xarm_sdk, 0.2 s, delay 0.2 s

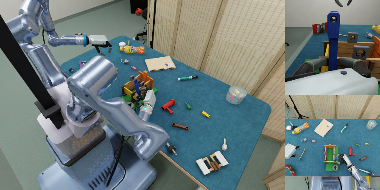R 334 -50 92, -4 99 -16, 100 4 1, 23, tips -6 73 133, -4 120 140, -12 86 85, -30 85 81, -49 91 78. L 381 278 184, 16 -33 -93, 91 -31 27, 20, tips -8 73 133, -6 118 140, 5 86 86, 23 87 81, 41 93 79. Camera -130 -521 780, 49 47 -73, 68 -73 0
right.set_servo_cartesian([333.5, -50.1, 92.5, 175.4, -80.7, 97.0])
right.set_gripper_position(199)
right.move_thumb(-5.6, 73.1, 132.9)
right.move_index(-4.1, 120.1, 139.6)
right.move_middle(-12.1, 86.0, 85.1)
right.move_ring(-30.1, 85.5, 80.6)
right.move_little(-49.2, 91.0, 77.9)
left.set_servo_cartesian([381.4, 277.5, 184.3, 164.0, 14.5, 67.4])
left.set_gripper_position(166)
left.move_thumb(-7.7, 72.6, 133.4)
left.move_index(-5.9, 117.7, 140.3)
left.move_middle(4.7, 86.0, 85.6)
left.move_ring(22.6, 87.0, 81.0)
left.move_little(41.2, 93.4, 78.5)

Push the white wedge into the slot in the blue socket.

right.set_servo_cartesian([333.7, -63.5, 93.4, 174.6, -80.3, 97.8])
right.set_gripper_position(249)
right.move_thumb(-5.6, 73.8, 132.7)
right.move_index(-4.1, 119.5, 139.4)
right.move_middle(-12.1, 85.9, 85.2)
left.set_gripper_position(193)
left.move_thumb(-7.7, 73.2, 133.3)
left.move_index(-5.9, 117.2, 140.1)
left.move_ring(22.6, 87.0, 81.1)
